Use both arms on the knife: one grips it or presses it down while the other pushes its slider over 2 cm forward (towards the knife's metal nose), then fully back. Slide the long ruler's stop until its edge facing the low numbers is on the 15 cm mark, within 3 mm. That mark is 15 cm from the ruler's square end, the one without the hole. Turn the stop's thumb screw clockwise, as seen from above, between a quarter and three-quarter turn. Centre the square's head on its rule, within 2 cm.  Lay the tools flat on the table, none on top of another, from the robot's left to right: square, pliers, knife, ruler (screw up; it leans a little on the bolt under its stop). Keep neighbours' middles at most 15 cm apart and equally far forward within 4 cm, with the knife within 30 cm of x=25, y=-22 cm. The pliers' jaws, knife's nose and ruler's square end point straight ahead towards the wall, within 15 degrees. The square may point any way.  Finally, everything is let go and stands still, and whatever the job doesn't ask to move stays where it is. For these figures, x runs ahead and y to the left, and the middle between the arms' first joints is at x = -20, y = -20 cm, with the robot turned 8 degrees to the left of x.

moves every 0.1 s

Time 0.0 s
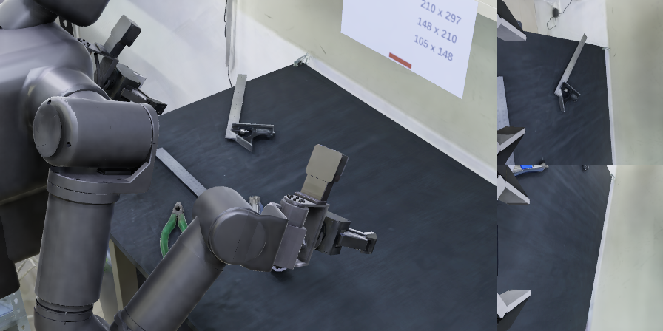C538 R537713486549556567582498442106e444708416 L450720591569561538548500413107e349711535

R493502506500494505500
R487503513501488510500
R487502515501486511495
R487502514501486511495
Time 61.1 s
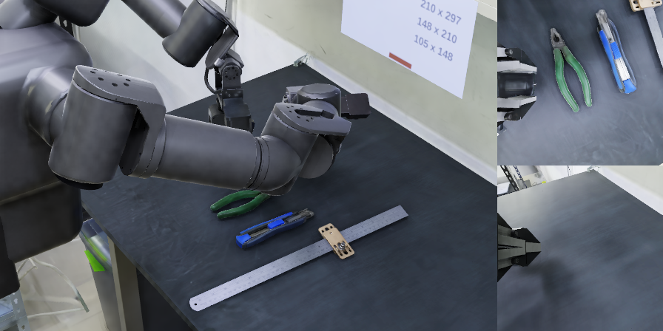C538 R520744590490582556514557419000e508672480 L486742561502599483402499481036e417648601

L504499501
L503499500
L503499500
L503499500
L503499500
L502499500
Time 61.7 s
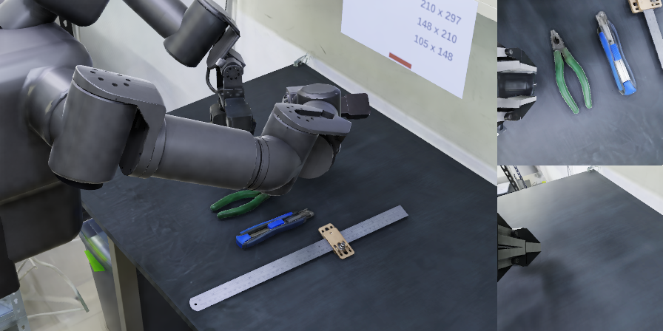C538 R520744590490582556514557419000e508672480 L487742561503599483402499481036e417648600

hold
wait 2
R508499502500499500514
R517499503500499500505
R522487496501501499517 L499508500
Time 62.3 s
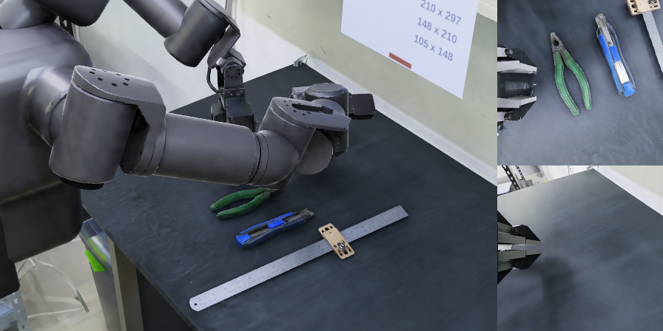C538 R523744590489582556515557419007e508671481 L488742561504599483402501482036e417648600

R522477488500501499512 L498516500
R520472483500501500532 L497520499
R516473486501501499524 L497518499
R513478488501500499516 L497514499
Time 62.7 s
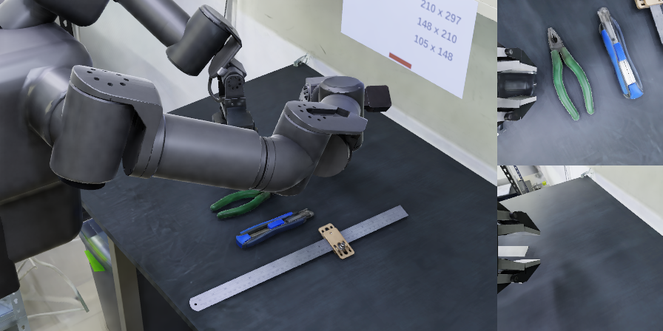C538 R529735584489582556515557419037e513668474 L488748561504599483402501482036e418651599

R508487494 L496509500
R508489495501500500522 L497508500
R507489494501501500521 L498508500
R509488494500501499515 L497508499
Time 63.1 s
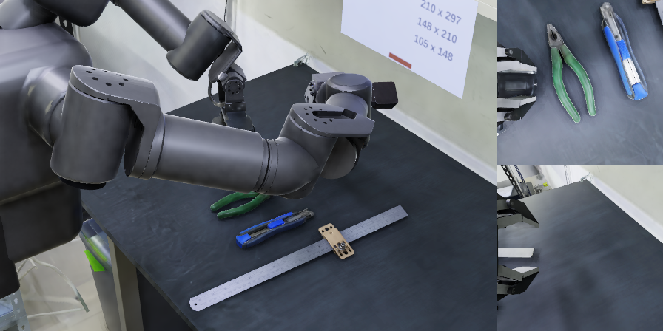C538 R531731581489582556514557419058e515667471 L488750561504599483402501482036e419652599

R507490496 L497507499
R506491497e501502495 L497506499
R506492497e501503495 L497506499
R504494497 L497505499
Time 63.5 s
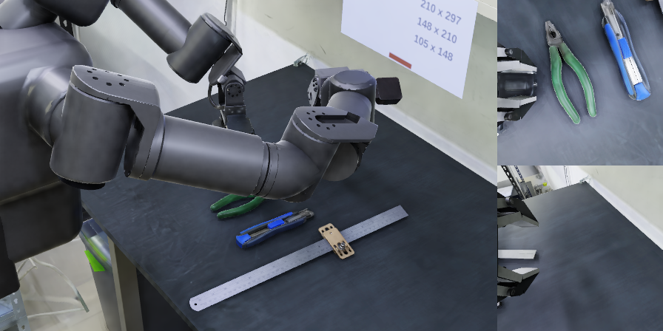C538 R532728580489582556515557419060e515667469 L488752561504599483402501482036e419653599

R504495497 L497505500
R505495497 L497505500
R505495497 L497505500
R504496499 L497504499500501501519
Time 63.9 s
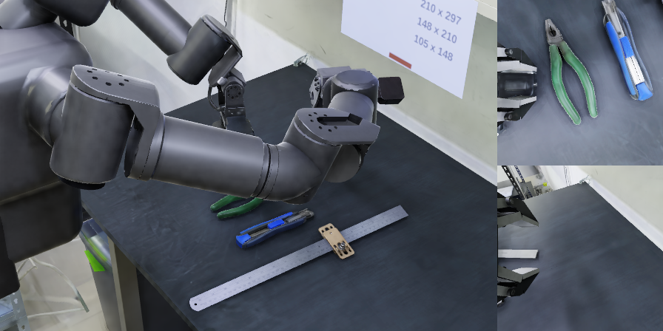C538 R533727578489582556515557419060e516666468 L488753561504599483402501482037e419654598

R503496500 L498502499500501501519
R502497501 L497502499500500501516
R503497501 L497502500
R503498500 L497502500
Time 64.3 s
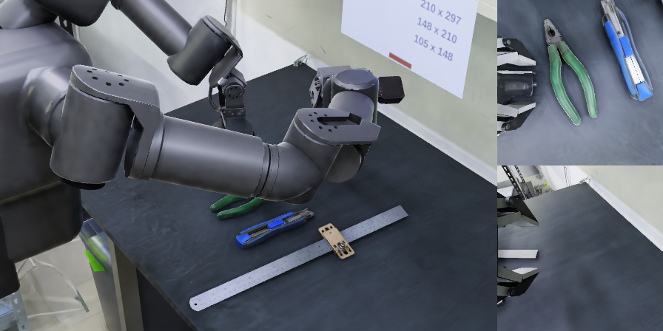C538 R533727578489582556515557419060e516666468 L488753561503599483402500482054e419654598

R503498500 L497502500
R502498500 L498501500
R502499501
hold
hold
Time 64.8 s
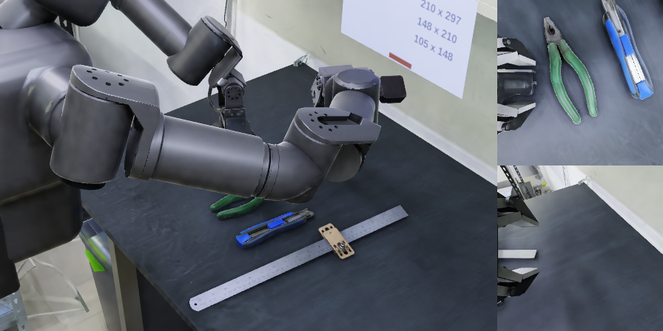C538 R534727578490582556514557419060e516666468 L487753561503599483402500482054e419654598

hold
hold
L499486500
L499471500
L501460505
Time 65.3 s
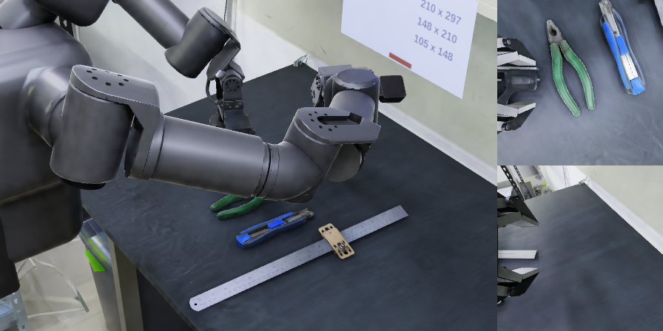C538 R533726578490582556515557419060e516666468 L486747561502599483402499482054e417650600

L498459508
L492458514
L488457517
L486457520501500498506e469481513
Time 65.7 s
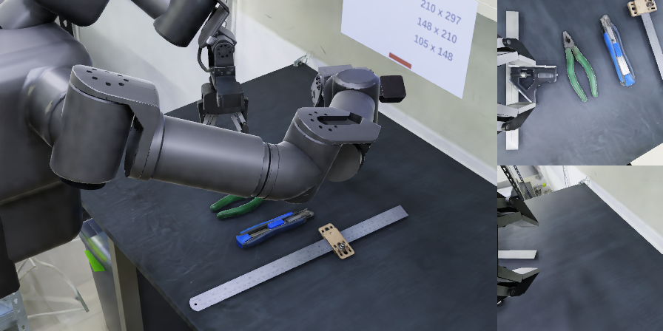C538 R533726578490582556515557419060e516666468 L481731567502599483402499482055e410641604

L486457520500500498506e468483511
L493473512500500499505
L500488505
L501498499
